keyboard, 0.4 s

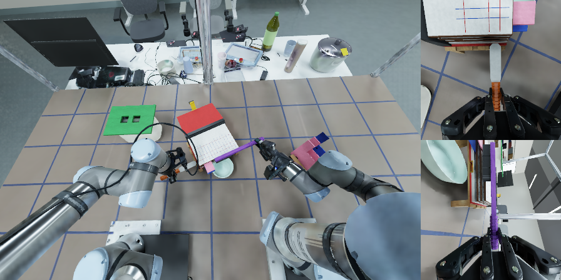R 200 658 286, -56 24 79, -10 -97 22, 20. L -212 701 151, 0 100 0, 43 0 -90, 21. Camera 810, -4 91 42, 100 5 0

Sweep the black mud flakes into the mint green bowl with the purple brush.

R> x20 L> d3 r1 w2 x21
